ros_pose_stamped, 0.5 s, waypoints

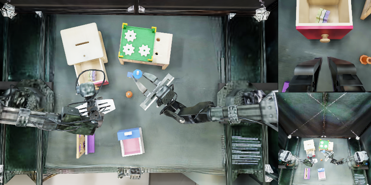R 98 -3 219, 66 75 0, -75 66 0, 17. L 12 162 81, 43 10 -90, 24 -97 1, 10. Camera -2 2 884, 6 -2 -100, 0 -100 2
right_pose: {position: {x: 0.0976, y: -0.0028, z: 0.2189}, orientation: {x: -0.293, y: 0.646, z: 0.288, w: 0.644}}
right_gripper: {position: 0.0171}
left_pose: {position: {x: 0.0125, y: 0.1624, z: 0.0808}, orientation: {x: -0.966, y: -0.116, z: -0.228, w: 0.024}}
left_gripper: {position: 0.0097}

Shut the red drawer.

right_pose: {position: {x: 0.0976, y: -0.0028, z: 0.2187}, orientation: {x: -0.292, y: 0.646, z: 0.288, w: 0.644}}
right_gripper: {position: 0.0000}
left_pose: {position: {x: 0.0169, y: 0.1663, z: 0.0726}, orientation: {x: -0.964, y: -0.115, z: -0.237, w: 0.029}}
left_gripper: {position: 0.0088}
